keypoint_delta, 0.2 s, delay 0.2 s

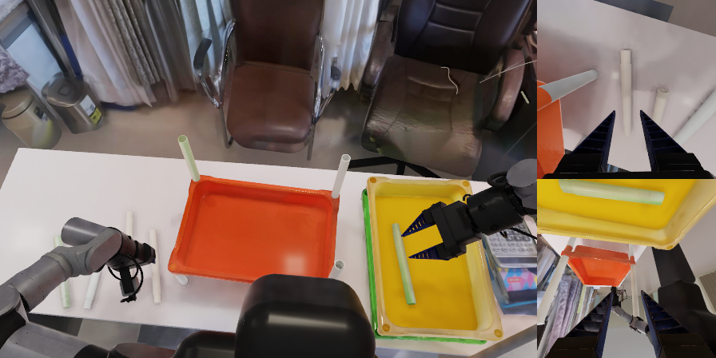R 317 887 314, -64 76 -11, 17 0 -99, 51. L -371 1132 346, 15 99 3, -97 15 -20, 47. Camera 1204, -1 87 49, 100 1 0

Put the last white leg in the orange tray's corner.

R500500500499500504501500496 L500509501504499502495500501
